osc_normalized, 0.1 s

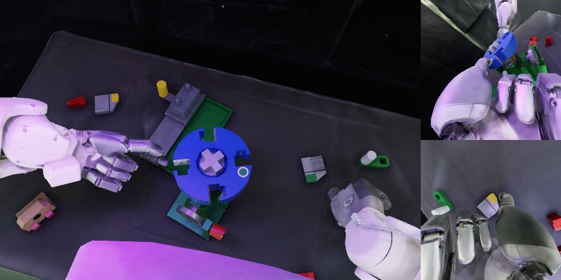R 411 -264 31, 19 -46 -87, -91 -41 2, 78, tips -56 -49 202, -55 -139 203, -21 -75 99, -2 -79 92, 15 -87 82. L 381 146 190, -4 -100 0, 1 0 -100, 44, tips -50 71 199, -49 125 200, -20 75 102, 0 77 96, 19 83 84. Camera 187 3 796, 38 9 -92, 24 -97 0

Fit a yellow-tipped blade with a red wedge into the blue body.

[0.001, -0.004, -0.007, 0.000, 0.000, 0.000, -0.68, 0.000, 0.000, 0.000, 0.000, 0.000, 0.000, 0.000, 0.000, 0.000, 0.000, 0.000, 0.000, 0.000, 0.000, 0.000, 0.000, 0.000, 0.000, 0.000, 0.000, 0.000, 0.04, 0.000, 0.000, 0.000, 0.000, 0.000, 0.000, 0.000, 0.000, 0.000, 0.000, 0.000, 0.000, 0.000, 0.000, 0.000]
